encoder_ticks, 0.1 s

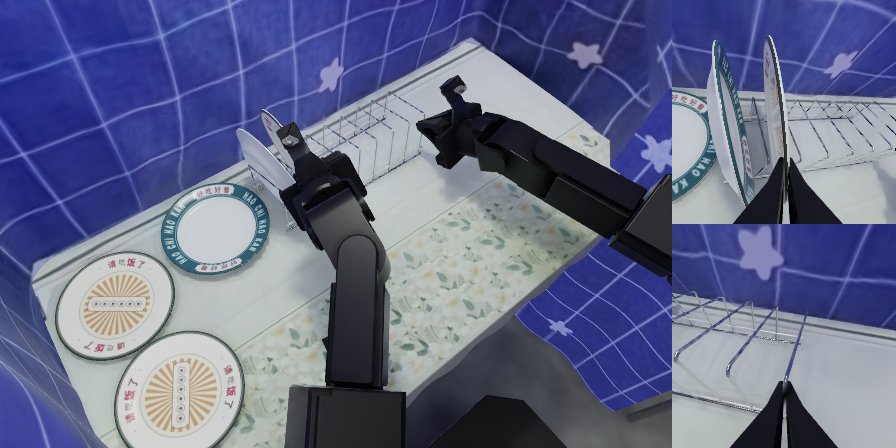R joints -20 23 19 -75 -24 -2 24, 580 -269 81, 89 11 -44, 15 -99 6, 2. L joints 31 0 -40 80 31 31 -39, 572 -28 150, 80 -32 -51, -19 -94 28, 3. Camera 204 205 707, 42 -32 -85, -60 -80 0
1818,2315,2266,1200,1772,2021,2323,2,2405,2049,1595,2957,2398,2406,1605,3

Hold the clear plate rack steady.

1818,2315,2266,1200,1772,2021,2323,0,2398,2039,1591,2957,2394,2406,1606,0
